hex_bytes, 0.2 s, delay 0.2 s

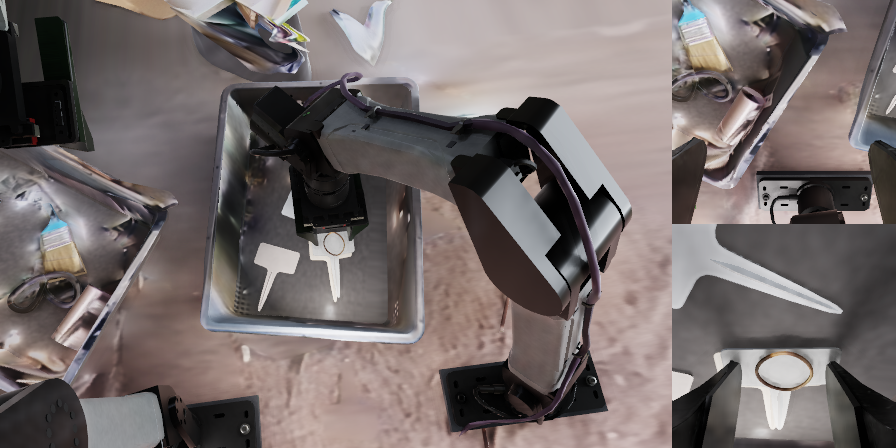R -6 679 258, 1 100 7, 99 -2 13, 45. L -283 396 243, -6 90 43, 99 1 11, 87. Camera 720, 0 93 37, 100 0 0

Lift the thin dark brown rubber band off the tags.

7DC8017D381D80F8177C6800800800800800800000
